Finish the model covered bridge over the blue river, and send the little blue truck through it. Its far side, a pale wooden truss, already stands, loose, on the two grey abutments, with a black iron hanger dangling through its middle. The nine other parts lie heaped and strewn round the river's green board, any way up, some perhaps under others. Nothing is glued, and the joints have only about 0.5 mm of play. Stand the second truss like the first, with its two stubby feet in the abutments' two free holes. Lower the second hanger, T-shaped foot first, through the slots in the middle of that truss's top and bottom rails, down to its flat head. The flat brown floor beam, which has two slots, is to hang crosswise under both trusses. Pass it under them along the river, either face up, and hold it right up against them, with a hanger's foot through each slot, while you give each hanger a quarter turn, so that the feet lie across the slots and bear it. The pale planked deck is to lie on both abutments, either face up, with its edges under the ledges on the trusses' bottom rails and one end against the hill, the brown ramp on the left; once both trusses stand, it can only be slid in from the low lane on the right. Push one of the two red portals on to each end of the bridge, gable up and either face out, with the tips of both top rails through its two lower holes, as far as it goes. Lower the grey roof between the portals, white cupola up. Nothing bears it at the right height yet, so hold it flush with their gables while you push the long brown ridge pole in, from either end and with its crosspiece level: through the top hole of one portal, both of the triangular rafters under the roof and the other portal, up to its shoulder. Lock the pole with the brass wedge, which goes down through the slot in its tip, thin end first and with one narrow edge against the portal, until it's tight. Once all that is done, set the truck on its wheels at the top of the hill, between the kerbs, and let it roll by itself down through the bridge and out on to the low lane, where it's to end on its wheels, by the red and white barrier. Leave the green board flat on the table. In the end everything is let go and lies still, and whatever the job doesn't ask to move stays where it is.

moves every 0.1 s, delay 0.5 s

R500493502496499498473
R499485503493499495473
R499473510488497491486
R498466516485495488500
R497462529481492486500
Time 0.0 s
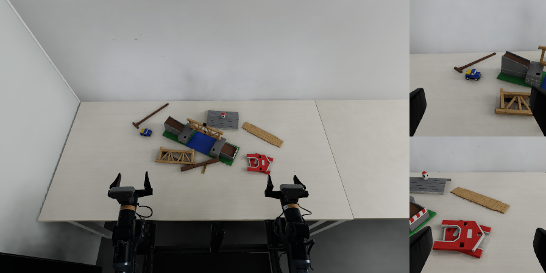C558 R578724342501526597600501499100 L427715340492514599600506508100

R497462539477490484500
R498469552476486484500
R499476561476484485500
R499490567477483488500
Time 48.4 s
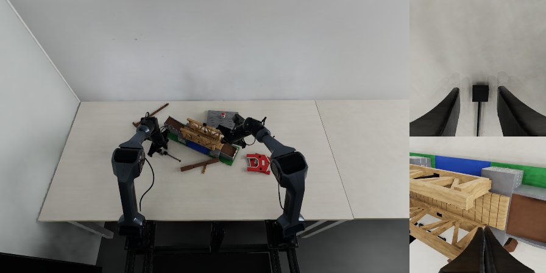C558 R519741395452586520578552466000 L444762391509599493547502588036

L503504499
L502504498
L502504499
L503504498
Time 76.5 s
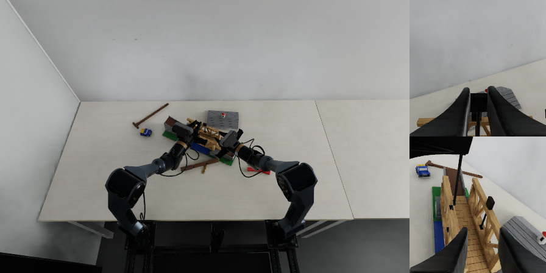C558 R512726393435530570567478571030 L491711401544511589590500456017

hold
hold
hold
hold
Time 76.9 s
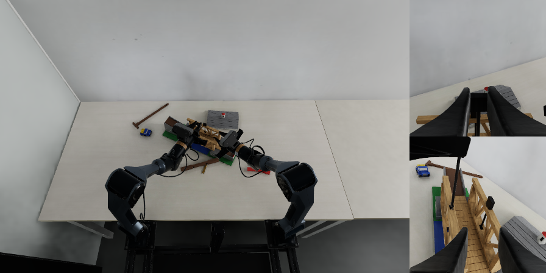C558 R512726393435530570567478571030 L491712400544512589590500456017

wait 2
L499500501
L498500501
L498502501
L498504501
L499504501
L500505501
L500507502
L500509502
L500510502
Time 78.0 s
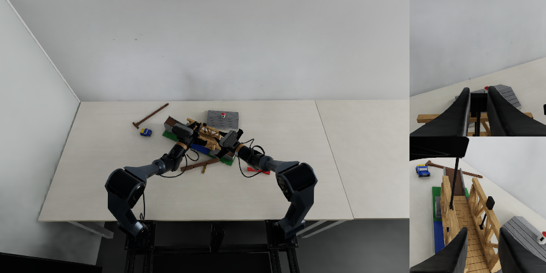C558 R512726393435530570567478571030 L490712400544511589590500456017

L501511502
L501511502
L501512501
L500512501
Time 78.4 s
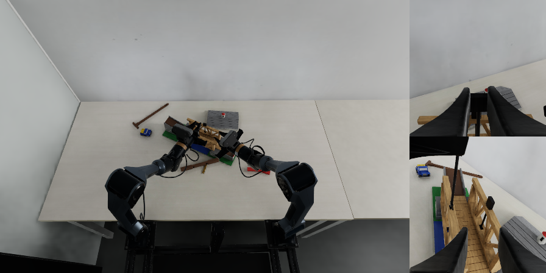C558 R512726393435530570567478571030 L490711400544510589590501456017

L500512501
L500512501
L501511500
L501513500
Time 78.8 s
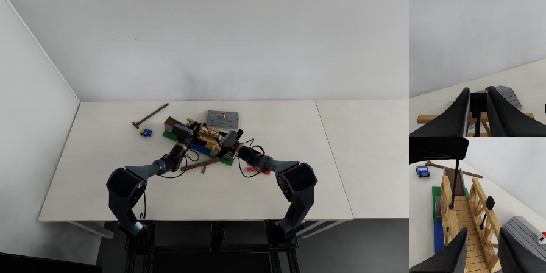C558 R512726393435530570567478571030 L490712400543510589590501456017

L501515500
L501515501
L501515501
L501516501
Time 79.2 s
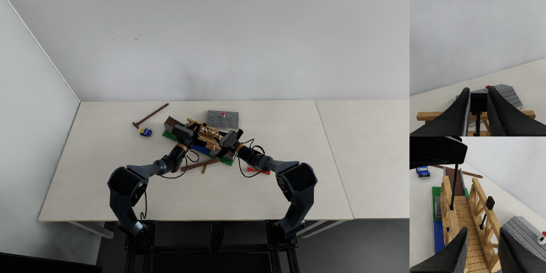C558 R512726393435530570567478571030 L490714400543510590590500456017

L501515500
L501515500
L501514500
L501514500
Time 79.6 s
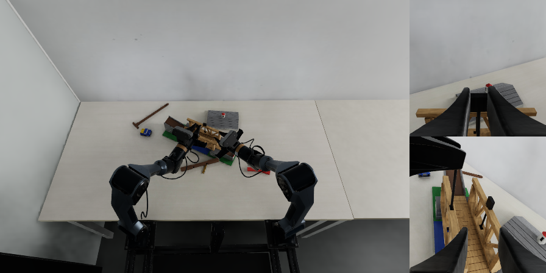C558 R512726393435530570567478571030 L490716400543510590590500457017

L501514500
L502515500
L502514500
L502514499
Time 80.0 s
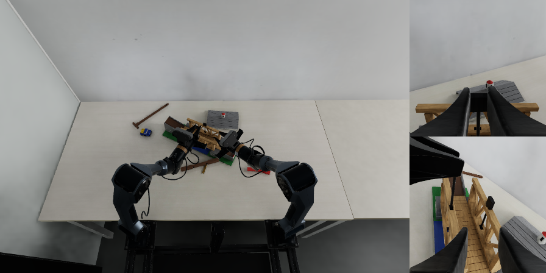C558 R512726393435530570567478571030 L490718400543510590590501457017

L502515499
L502514499
L502513499
L502512499
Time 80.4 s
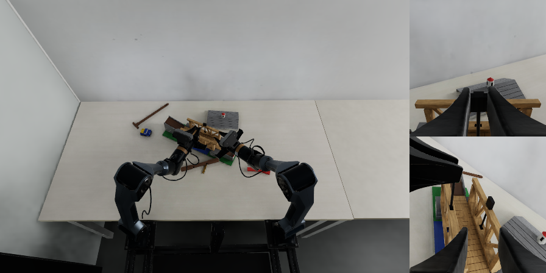C558 R512726393435530570567478571030 L490721400542510590590501457017

L503510499
L503509499498502501490
L503508499498502501490
L502508499
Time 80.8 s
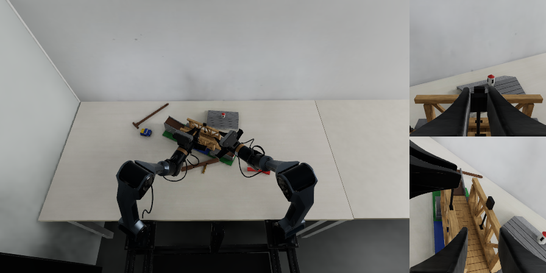C558 R512726393435530570567478571030 L489723400542510590590501457017

L502508500
L501507500
L500505500
L500503500
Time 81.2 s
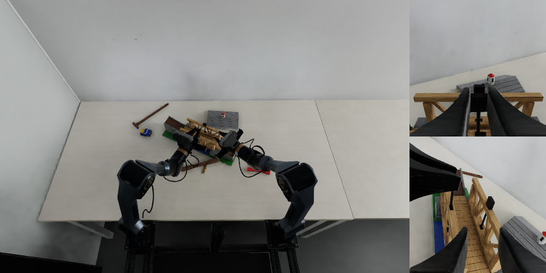C558 R512726393435530570567478571030 L490724400543510590590501457017

L500502500
hold
hold
hold
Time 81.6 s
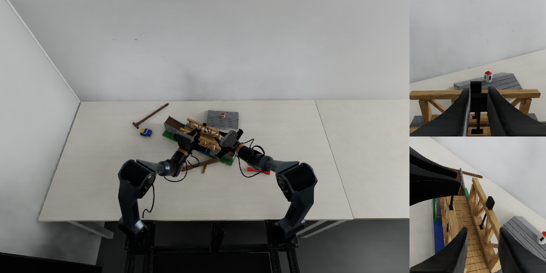C558 R512726393435530570567478571030 L490725399544511589590501456017

hold
hold
R504503497497502503500
R508507494494504505500
R513512488490507509500
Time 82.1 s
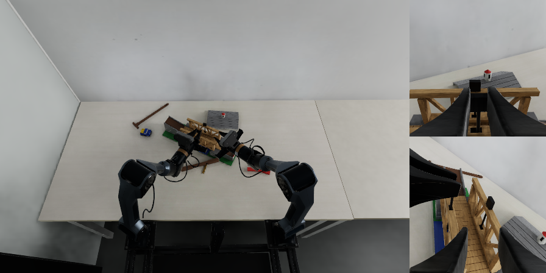C558 R512726393435530570567478571030 L491726399544512589590501455017

R514512486488508511500
R511508489491507509500
R510506491493506508500
R509505492494506508500
R508505492494505508500
R507503494495505507500
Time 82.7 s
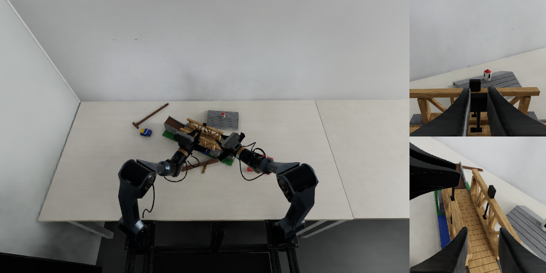C558 R514729391437532570570485570030 L491726399544512589590501455017

R505501496497503505500
R505501497498503504500
R505501497498503504500
R506502496497503504500
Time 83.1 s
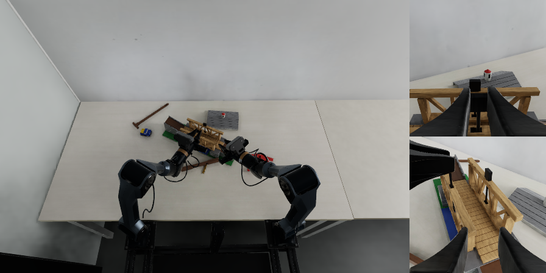C558 R518733386440535572577500564030 L491726399544512589590501455017

R506502496497503504500
R505501498498503504500
R503499500499502503500
R502497502
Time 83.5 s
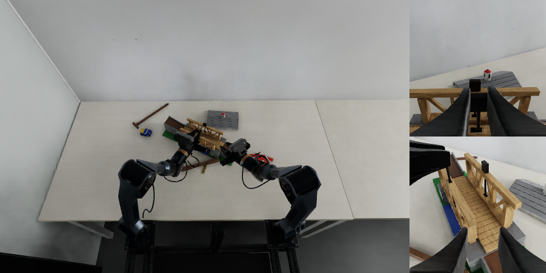C558 R520734384441536572579506561030 L491726399544512589590501455017

R502497502
R502498502
R502498502
R501498501
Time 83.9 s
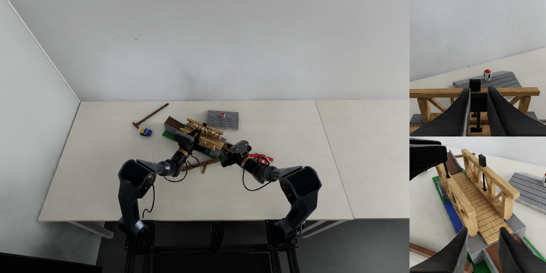C558 R521735383442537572580511559030 L491726399544512589590501455017

hold
hold
hold
hold
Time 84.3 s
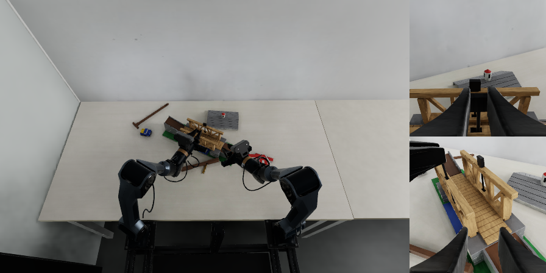C558 R522735383442537573581512558030 L491726399544512589590501455017

hold
L499500501500499500507
L498501503
L498502503
L498503502
L498502502
L499503501
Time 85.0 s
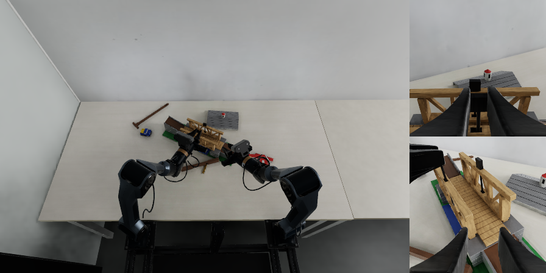C558 R522735383442536573581512557030 L491726399544512589590501455017

L499504501
L499505501
L499506501
L499505500
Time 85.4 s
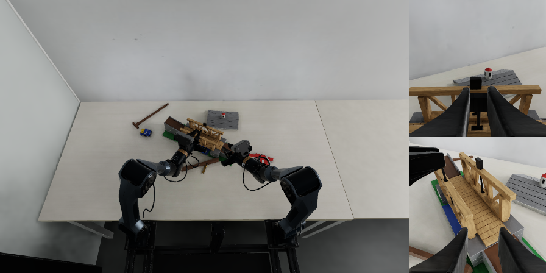C558 R522735383442536573581512557030 L490727400544512589590501456017

L499505500
L499505500
L499505500
L499505500
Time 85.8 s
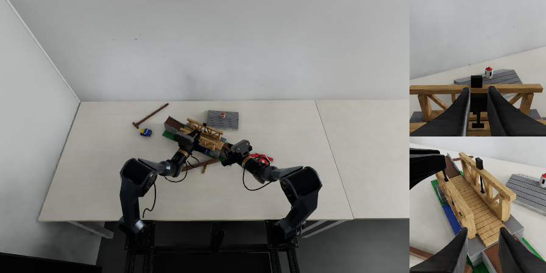C558 R522735383442536573581512557030 L490728400544512589590501456017

L499505500
L499504500
L499504500
L499504500
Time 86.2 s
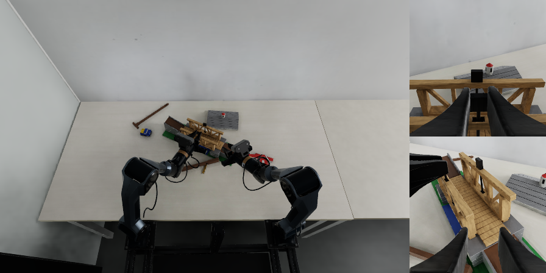C558 R522735383442536573581512557030 L490730400544513589590501456017

hold
hold
hold
hold
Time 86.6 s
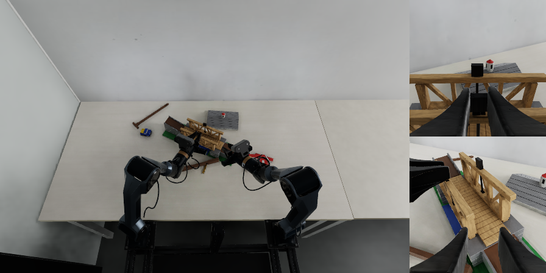C558 R522735383442536573581512557030 L490733400543513589590501456017

hold
hold
hold
hold
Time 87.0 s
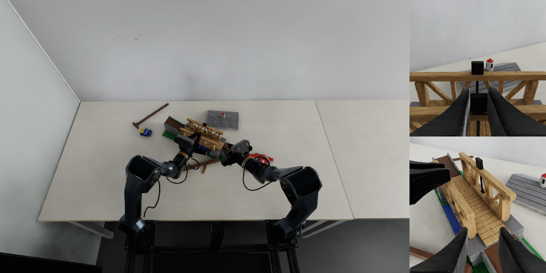C558 R522735383442536573581512557030 L490734400543513589590501456017

L500499500500500500518
L500499500500500500518
L500499500500500500511
hold
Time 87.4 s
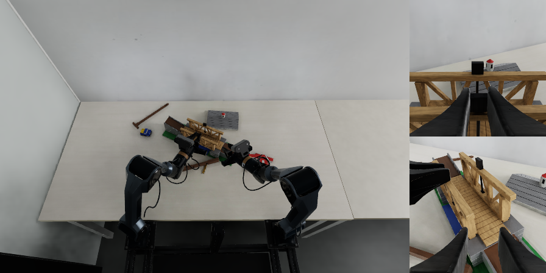C558 R522735383442536573581512557030 L490734400544512589590500456017

hold
hold
hold
hold
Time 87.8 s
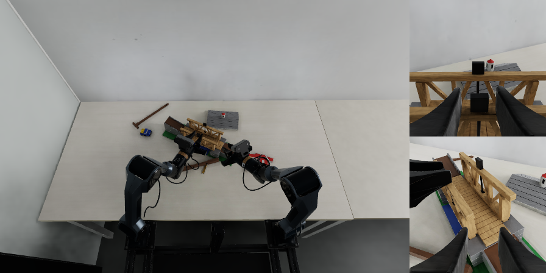C558 R522735383442536573581512557030 L490734400543512589590500456034

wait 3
L499496496
L498492493
L496488490
L495485489
R496503497499499495500 L490483490498499501500
R493507493498499491500 L486482492497498502500
R488513484494497485500 L479483499493496504500
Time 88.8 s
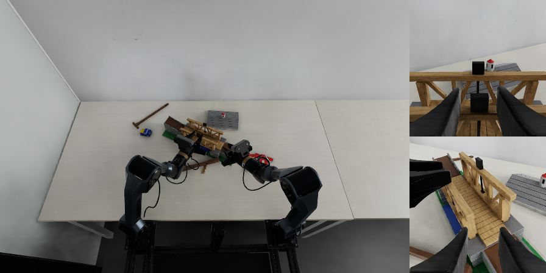C558 R522735383442536573581512557030 L490733399543512589590500456035

R485515479492497481500 L472485506489494505500
R479517467488492477500 L463487510485492507500
R475519457484489475500 L458486512483491508500
R469519457483483473500 L453484509482490508500
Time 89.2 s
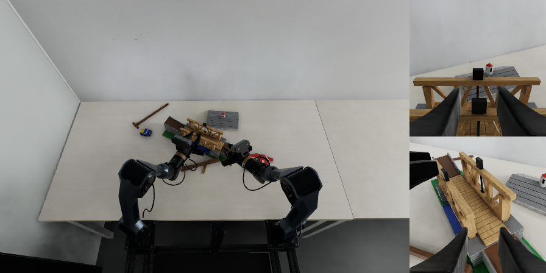C558 R522735383443538573581511558030 L488728396543512589590500456035

R464517461483478473500 L449484505481489508500
R458512473485472475500 L447483496480489507500
R453510482486468477500 L445481489479489507500
R450510494488465482500 L448480480480489505500
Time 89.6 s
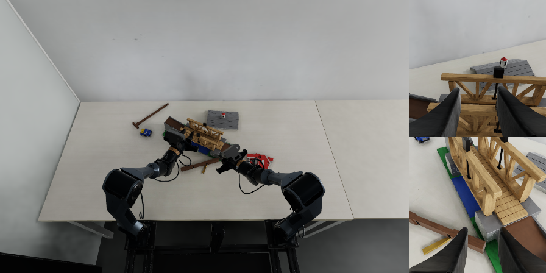C558 R517739376447552567579501562030 L479723397537524590592500462035

R450510504490463485500 L448480475481488505500
R452511508493461489500 L455482473484489505500
R456511510493460492500 L463484474486491504500
R464510508494463496500 L474486478490493502500
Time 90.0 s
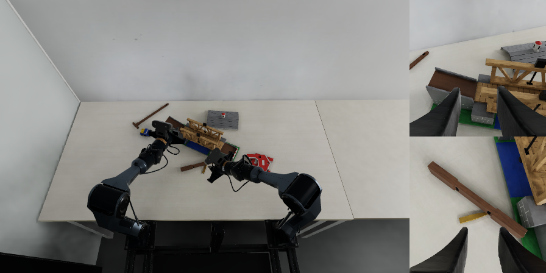C558 R504743363454578542557490581030 L460718398522548585597502474035

R471509505495466498500 L480488482492495502500
R478509501496473500500 L489491489496497501500
R482510499496477501500 L495493495
R487513496496485501500 L498494500
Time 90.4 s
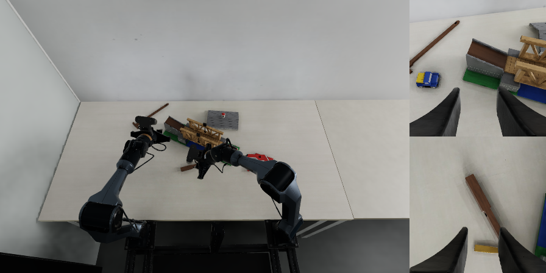C558 R489745365456588519523491597030 L445712391509564576599502486035

R490515494496491501500 L499494501
R494511494497496500500 L499494502
R496506495497498500500 L500495501
R496502495 L500497501
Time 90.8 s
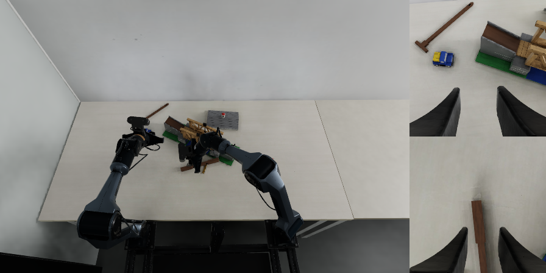C558 R477749369455589498482494598030 L438709384503572569600504492035

R496501495
R497501495
R497501495
R497501495
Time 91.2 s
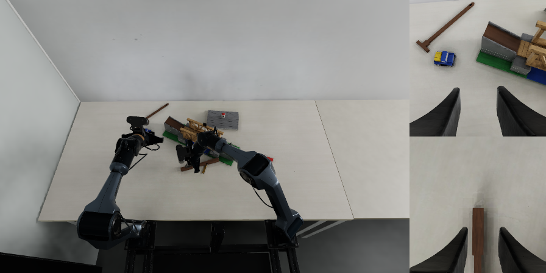C558 R475753369455589492474495596030 L437709384503572569600504492035

R498501496
R499500497
hold
hold
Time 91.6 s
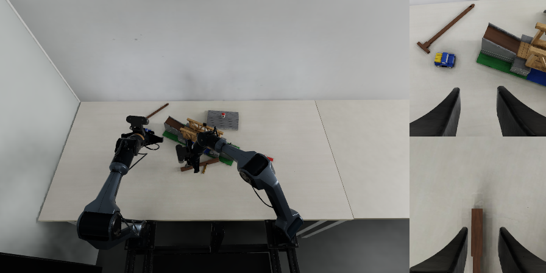C558 R475753369455589492474495596030 L437708384503572569600504492035

hold
hold
R497510499
R496517498
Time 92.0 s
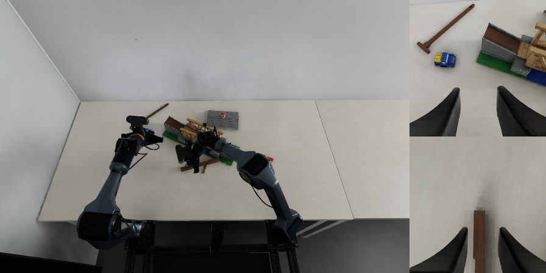C558 R474753369455589491473497596030 L437708384503572569600504492035

R496518498
R496518499
R497517501
R497516501
R498515501
R498513501
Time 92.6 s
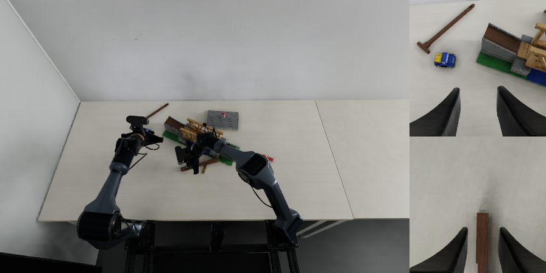C558 R474755367455589489472498596030 L437708384503572569600504492035

R499511501
R499510501
R499510501
R499510501
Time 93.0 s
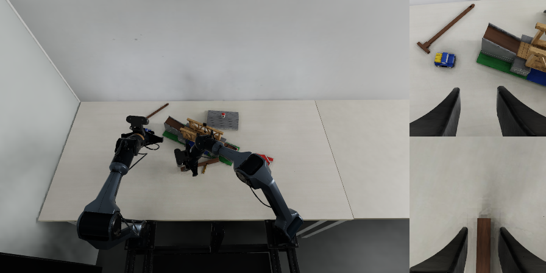C558 R472760367455589489472498596030 L437708384503572569600504492035

R500508501
R500506501
R501504501
R501504501
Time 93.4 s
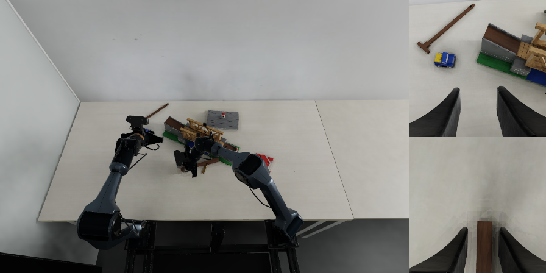C558 R472763367455589489472498596030 L437708384503572569600504492035

R501503501
R501503501
R501503501
R501502500
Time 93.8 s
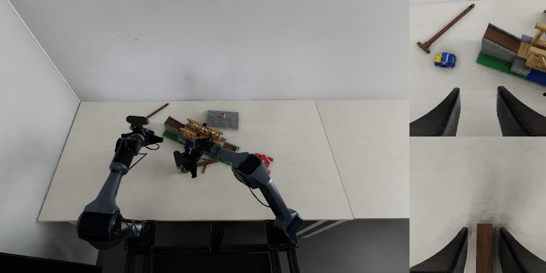C558 R471764367455589489472498596030 L437708384503572569600504492035

hold
hold
hold
hold
R500499500500499500470
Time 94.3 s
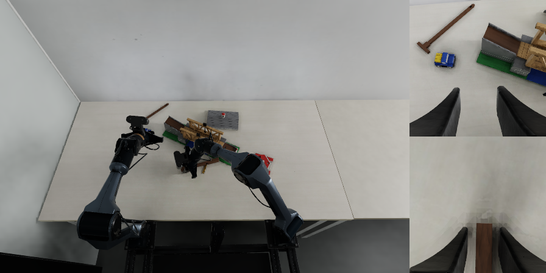C558 R471765367455589490473497596030 L437708384503572569600504492035

R500499501500499500470
R500499500500499500485
R500499500500499500487
R499499500500499500487
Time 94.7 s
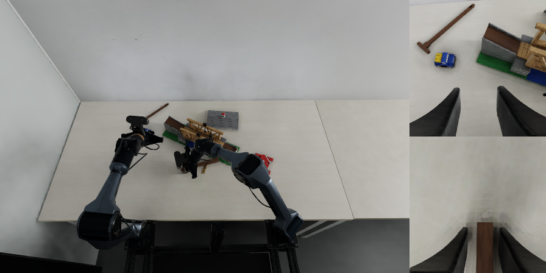C558 R472765367455589490473497596030 L437708384503572569600504492035

R499499500500500500487
R499499501
hold
hold
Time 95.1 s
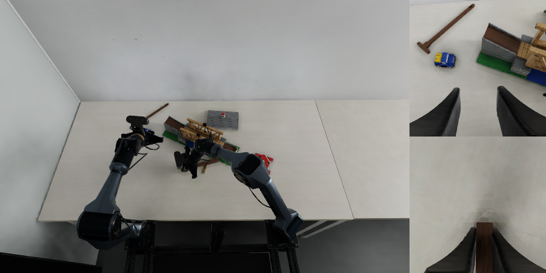C558 R471765367455589490473497596014 L437708384503572569600504492035

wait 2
R498495497
R496489495
R494483492
R494478491
R500470497507502499490
R507464502513505498490
R521458512523508499490
